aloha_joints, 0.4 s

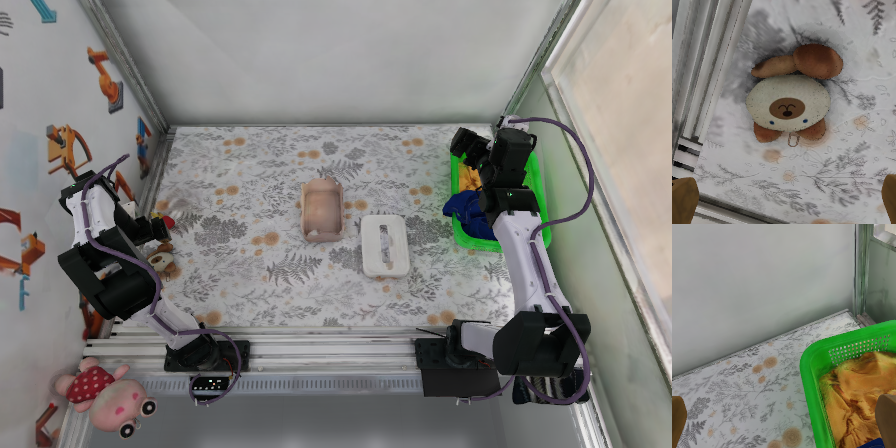R joints -4 70 65 -15 5 18, 404 -346 316, 92 -15 -36, -26 -93 -26, 93. L joints 35 96 76 -70 -1 9, 244 477 110, -1 0 -100, 45 -90 -1, 93. Camera -164 -1 952, 49 -1 -87, -1 -100 1
[0.608, 1.673, 1.323, -1.218, -0.020, 0.156, 1.00, -0.064, 1.220, 1.127, -0.268, 0.090, 0.318, 1.00]

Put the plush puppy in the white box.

[0.610, 1.677, 1.224, -1.101, -0.016, 0.129, 1.00, -0.064, 1.220, 1.127, -0.268, 0.090, 0.318, 1.00]
